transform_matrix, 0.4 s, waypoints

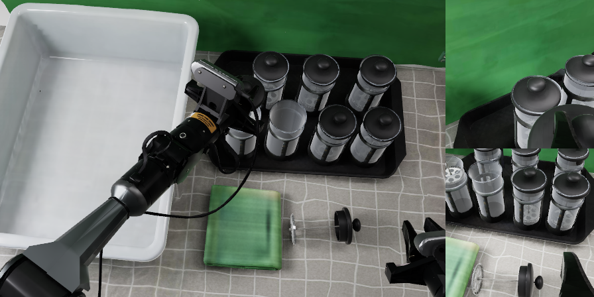R 240 -244 293, 84 17 -51, 21 -98 1, 26. L 485 20 245, 81 -46 -36, -50 -87 -1, 26. Camera 14 21 1014, 42 3 -91, 8 -100 0
right matrix: 0.501 0.205 0.841 0.240 0.117 -0.979 0.169 -0.244 0.858 0.014 -0.514 0.293; gripper: 0.026
left matrix: 0.310 -0.500 0.809 0.485 -0.186 -0.866 -0.464 0.020 0.933 -0.006 -0.361 0.245; gripper: 0.026

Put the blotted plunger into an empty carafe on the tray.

right matrix: 0.501 0.205 0.841 0.239 0.117 -0.979 0.169 -0.244 0.858 0.014 -0.514 0.293
left matrix: 0.312 -0.512 0.800 0.482 -0.193 -0.859 -0.474 0.020 0.930 -0.007 -0.367 0.227; gripper: 0.000
